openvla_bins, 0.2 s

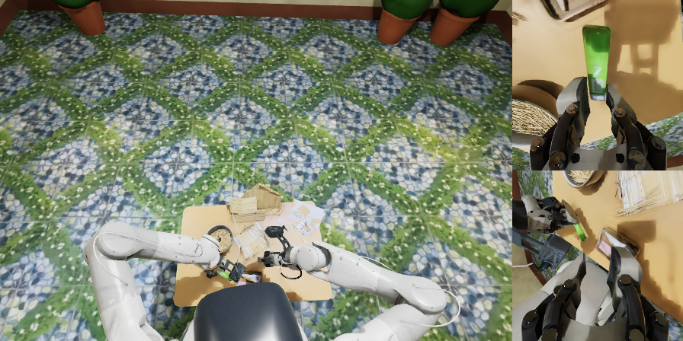R 22 346 1097, -69 23 69, 72 12 68, 26. L -157 416 1171, 9 57 82, -43 76 -48, 20. Camera 1275, 2 -49 -87

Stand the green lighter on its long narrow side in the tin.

129 126 126 130 127 144 52 136 126 124 118 122 100 27
